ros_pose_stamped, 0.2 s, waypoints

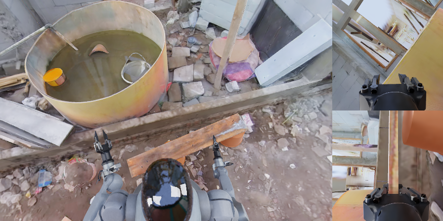R 514 -381 201, 100 7 2, 2 -6 -100, 20. L 380 400 629, 90 34 27, 43 -54 -73, 50. Camera -1 -1 1568, 49 1 -87, 1 -100 -1
right_pose: {position: {x: 0.5141, y: -0.3806, z: 0.2012}, orientation: {x: -0.527, y: 0.462, z: -0.501, w: 0.508}}
right_gripper: {position: 0.0196}
left_pose: {position: {x: 0.3798, y: 0.4002, z: 0.6295}, orientation: {x: -0.584, y: 0.148, z: -0.653, w: 0.459}}
left_gripper: {position: 0.0496}

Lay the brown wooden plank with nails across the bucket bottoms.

right_pose: {position: {x: 0.5258, y: -0.4240, z: 0.1958}, orientation: {x: -0.522, y: 0.472, z: -0.496, w: 0.508}}
right_gripper: {position: 0.0000}
left_pose: {position: {x: 0.3799, y: 0.4002, z: 0.6295}, orientation: {x: -0.584, y: 0.148, z: -0.653, w: 0.459}}
left_gripper: {position: 0.0498}
